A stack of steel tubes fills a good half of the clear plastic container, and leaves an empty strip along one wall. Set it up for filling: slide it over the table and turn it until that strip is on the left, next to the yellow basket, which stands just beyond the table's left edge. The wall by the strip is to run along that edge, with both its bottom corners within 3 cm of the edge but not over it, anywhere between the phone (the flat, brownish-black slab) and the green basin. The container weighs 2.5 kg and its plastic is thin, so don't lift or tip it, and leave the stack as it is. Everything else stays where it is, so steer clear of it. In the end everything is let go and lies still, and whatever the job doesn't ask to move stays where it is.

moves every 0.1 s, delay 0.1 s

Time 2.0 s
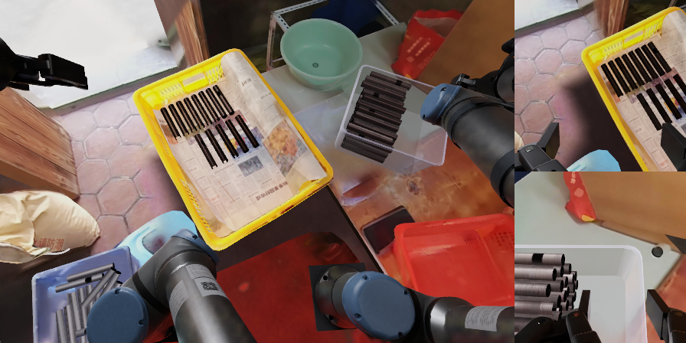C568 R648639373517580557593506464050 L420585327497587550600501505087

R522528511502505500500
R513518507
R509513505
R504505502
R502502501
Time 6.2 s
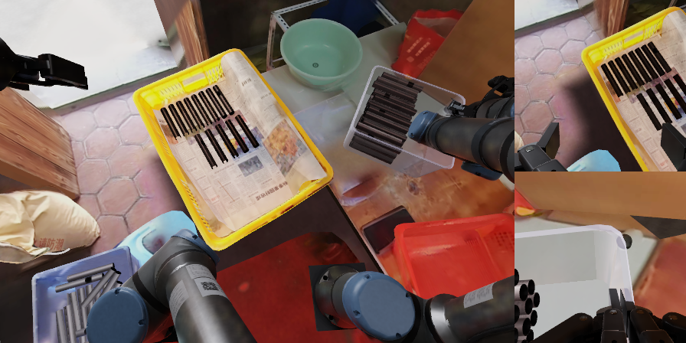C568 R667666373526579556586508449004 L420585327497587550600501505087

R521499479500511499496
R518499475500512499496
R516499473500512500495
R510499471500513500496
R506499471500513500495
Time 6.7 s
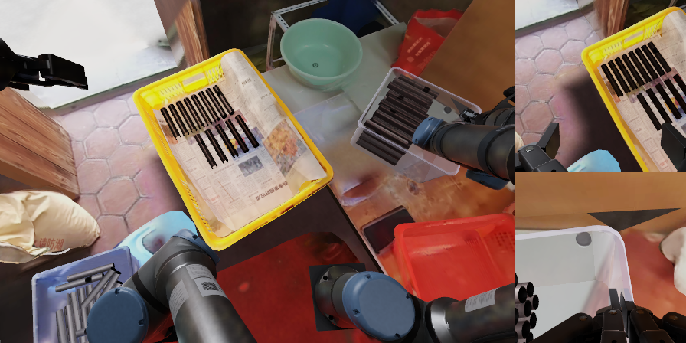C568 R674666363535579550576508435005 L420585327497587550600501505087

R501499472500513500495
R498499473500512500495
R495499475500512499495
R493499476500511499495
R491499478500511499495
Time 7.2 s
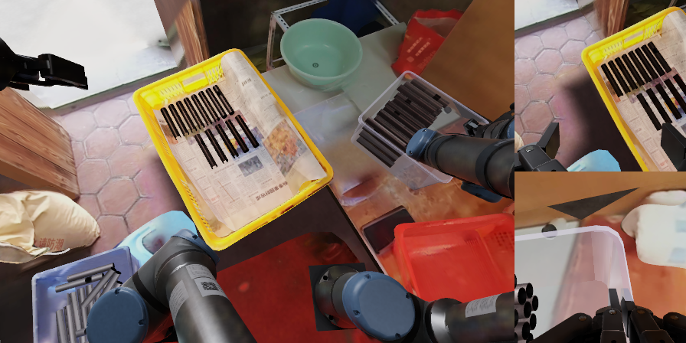C568 R674666351544579542562507422005 L420585327497587550600501505087

R490499478500511500495
R488499479500511500495
R488499480500510500495
R486499481500510500495
R486499482500510500495
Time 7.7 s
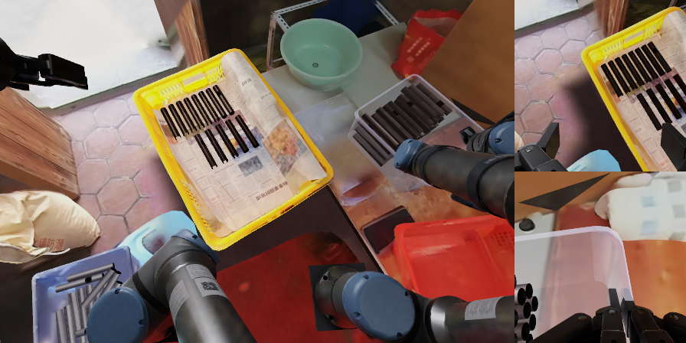C568 R668665341551579534548507412005 L420585327497587550600501505087

R484499482501511500495
R484499483501511500495
R483499484500510500495
R483499485500510500495
R482499485500510499495
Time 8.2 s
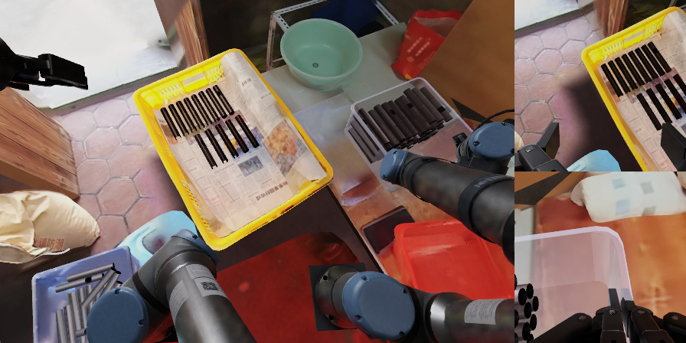C568 R661665334556579526533508406005 L420585327497587550600501505087

R482499486500510499495
R481499486500510499495
R480499486500510500495
R479499487500511500495
R478499487500511500495
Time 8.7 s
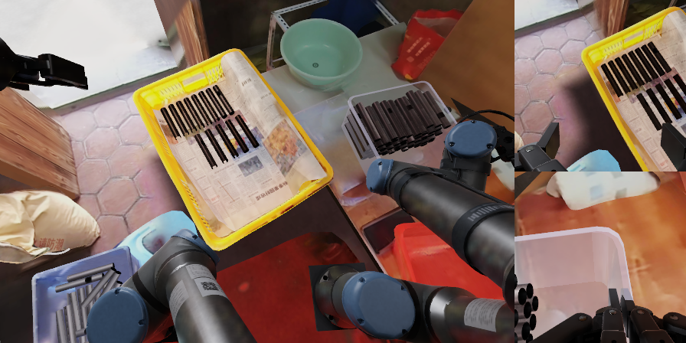C568 R652665327559579517517507402005 L420585327497587550600501505087

R477499488500512500495
R476499487501512500495
R475499489501512500495
R474499490501512499495
R473500491500512499495
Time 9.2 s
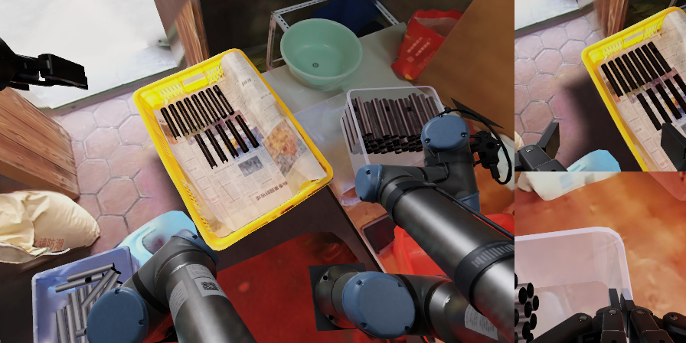C568 R641665322561579505499508400005 L420585327497587550600501505087

R473499492500512500495
R475499493500511500495
R477499495500510500495
R484500497500507500495
R490500499501505500495
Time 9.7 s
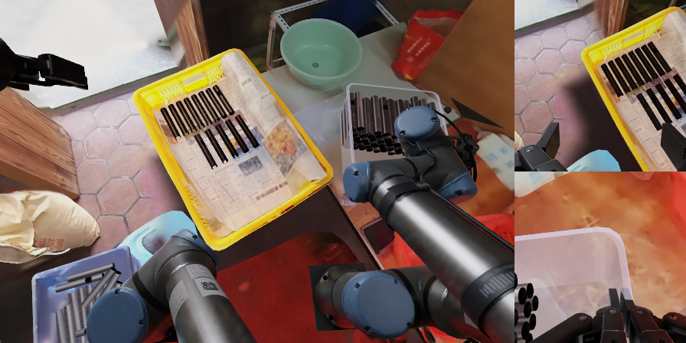C568 R629665318562578494482507402005 L420585327497587550600501505087

R496500499
R498500500
hold
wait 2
R498499498500501500496
R496499497500503501496
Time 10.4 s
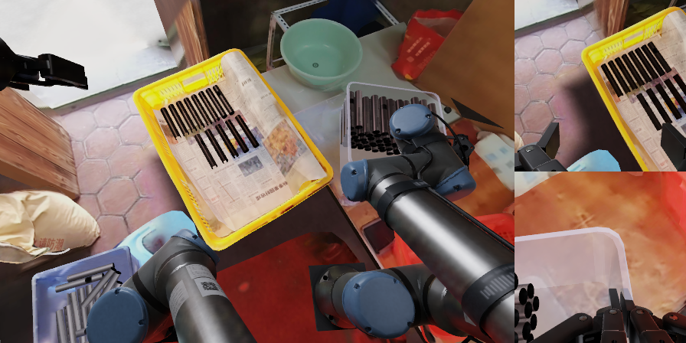C568 R628665318562578493479508403004 L420585327497587550600501505087

R491499490500506501496
R488499486500508500495
R480499485500510499495
R476500489500512500495
R471500497500513500495
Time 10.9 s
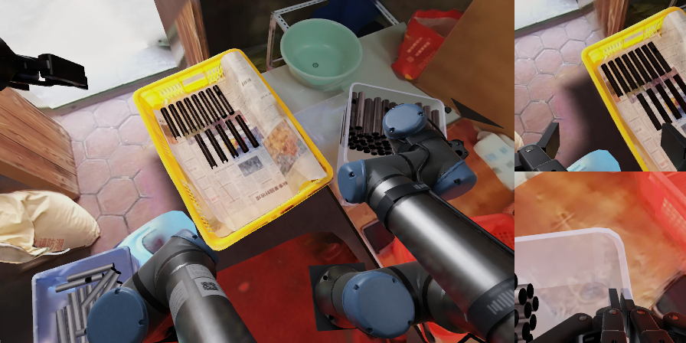C568 R622665313560578486468508406005 L420585327497587550600501505087

R470500501500513500495
R469500506500513500495
R470500507500513500495
R471500509500513500495
R471500509500513500495
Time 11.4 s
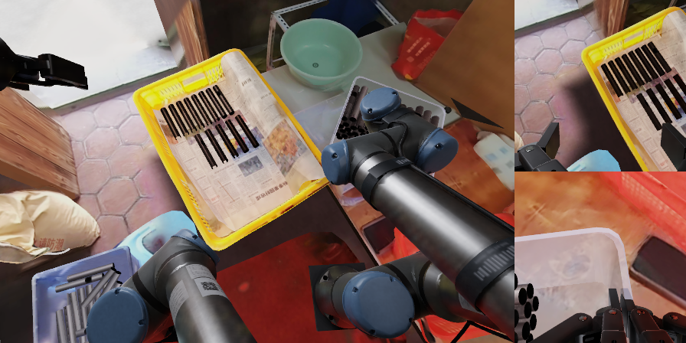C568 R608665314556578474449508414005 L420585327497587550600501505087

R471500510500513501495
R471500510500512500495
R471500511500512500495
R471500511501512500496
R471500511501513500496
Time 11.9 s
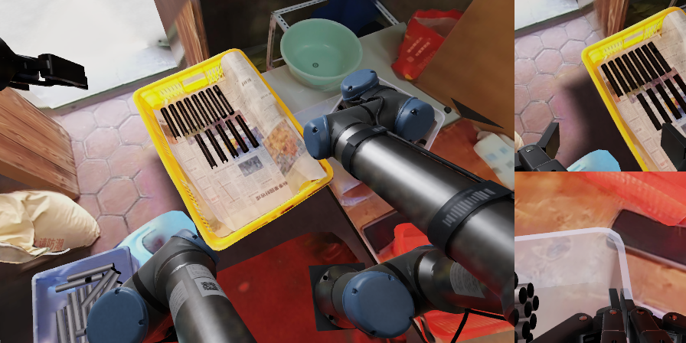C568 R595665319550578463433508426004 L420585327497587550600501505087

R471499511500512500496
R471499511500512500496
R471499512500512500496
R471500511500512500496
R472500512500511500496
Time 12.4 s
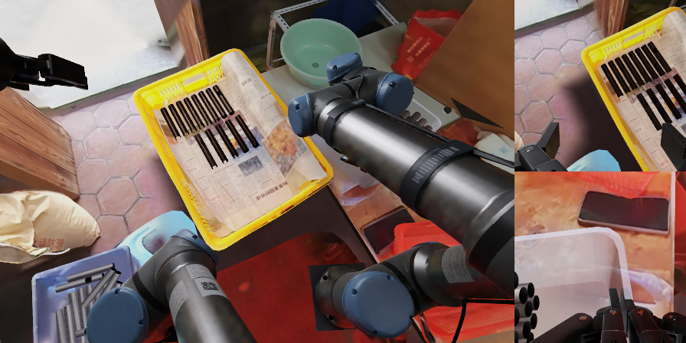C568 R582665324542579454420508440004 L420585327497587550600501505087

R472500510500511500496
R471500511500511500496
R472500509500509500496
R474500508500508500496
R478500505500505500496
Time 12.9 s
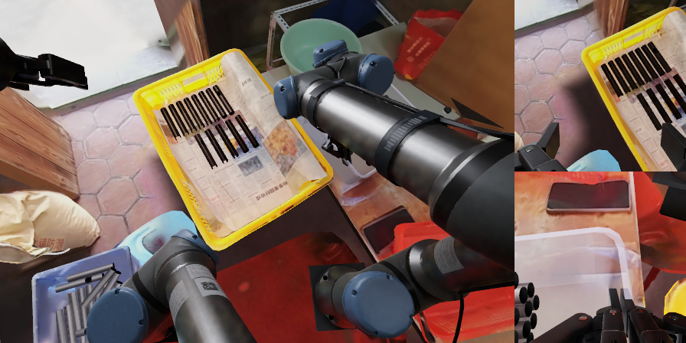C568 R570665328534578448411508454004 L420585327497587550600501505087

R481500503500504500496
R487500501
R491500501
R496500501
R498500500
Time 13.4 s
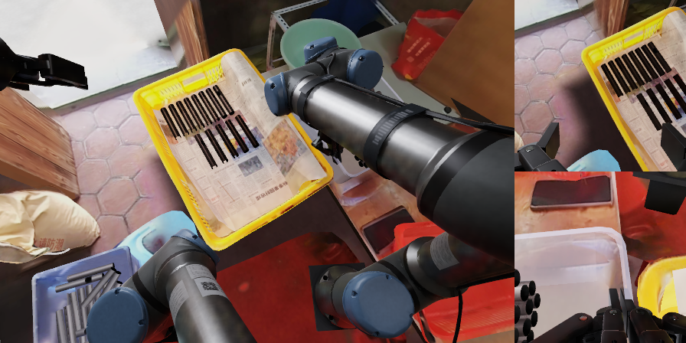C568 R563665329532578447410508458004 L420585327497587550600501505087

hold
hold
R499500500500500501514
R499500500500500501512
R499500500500500500512
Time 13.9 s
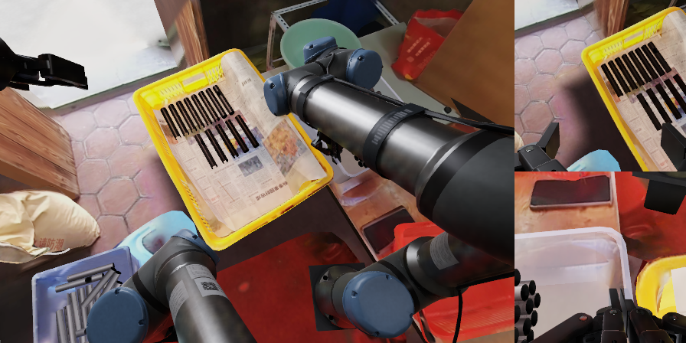C568 R563665330531579447410508458009 L420585327497587550600501505087

hold
hold
hold
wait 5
R500496500500500500508
R500493500500500500508
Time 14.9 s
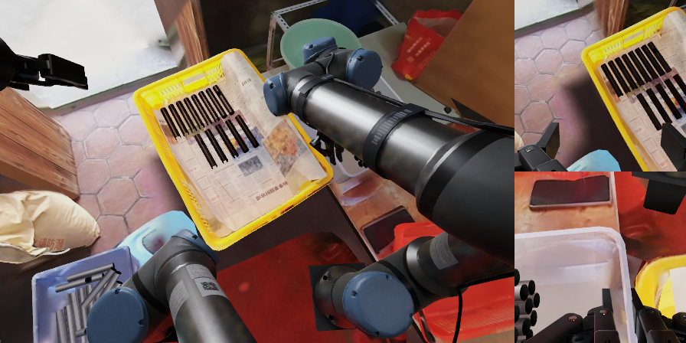C568 R563665329532578447410508458016 L420585327497587550600501505087

R499483501500500500513
R499476502500500501506
R498463504501500501506
R497457505
R494452509
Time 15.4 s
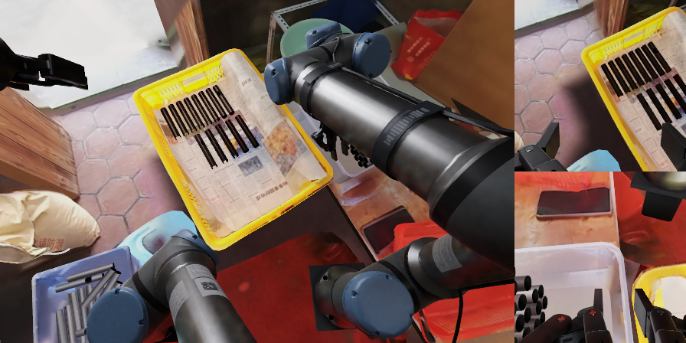C568 R563655330531579447410508458030 L420585327497587550600501505087

R493453511
R492458512
R492463511
R493475509
R495484507
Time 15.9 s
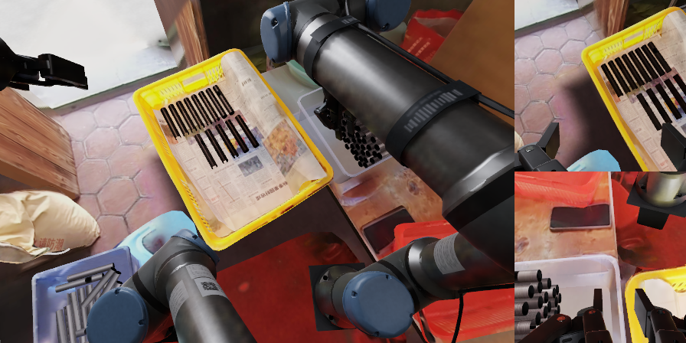C568 R560636335531579447410508458030 L420585327497587550600501505087

R498494503
R499498501
hold
hold
hold
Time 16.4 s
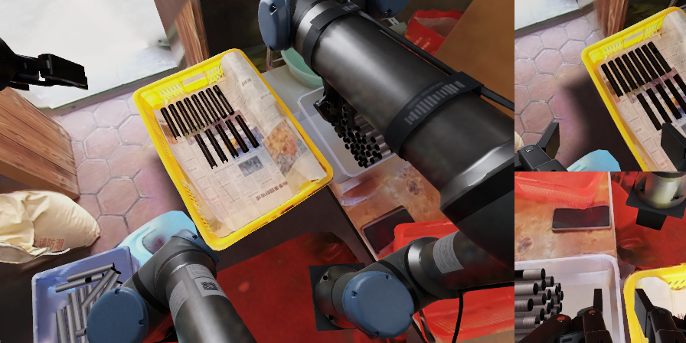C568 R559633336531579447410508458030 L420585327497587550600501505087

hold
hold
hold
hold
hold
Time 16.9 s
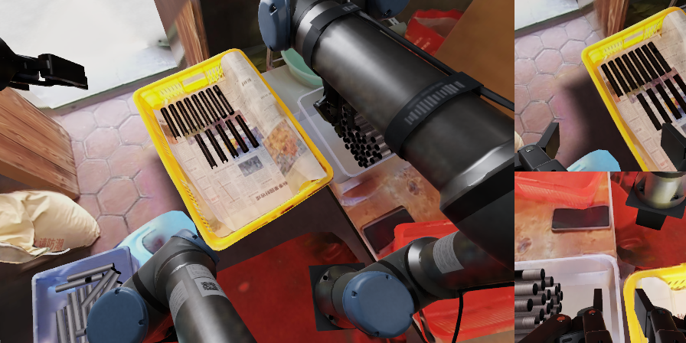C568 R559633336531579447409508458030 L420585327497587550600501505087

hold
hold
hold
hold
hold
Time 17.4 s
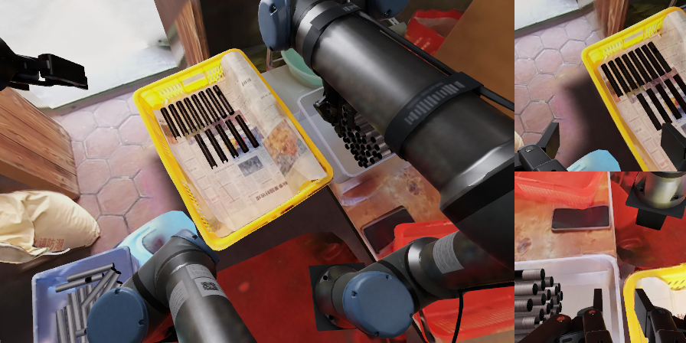C568 R559633336531579447409508458030 L420585327497587550600501505087

done
